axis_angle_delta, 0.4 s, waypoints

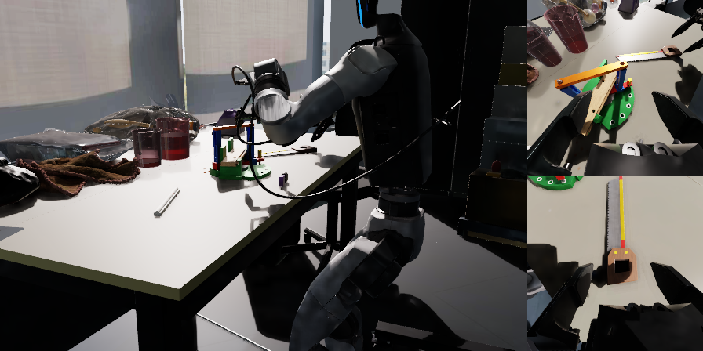R 300 -297 45, 39 54 -74, 78 -62 -3, 80. L 300 24 127, 56 -59 -58, -72 -69 0, 81. Camera -254 1065 312, 44 -86 -26, -89 -46 0

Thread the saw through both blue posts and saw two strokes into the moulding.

right position: -0.4 -1.1 -0.6; rotation: 0.46 -0.87 -0.18 2.3; gripper: 8.1
left position: 0.0 0.0 0.0
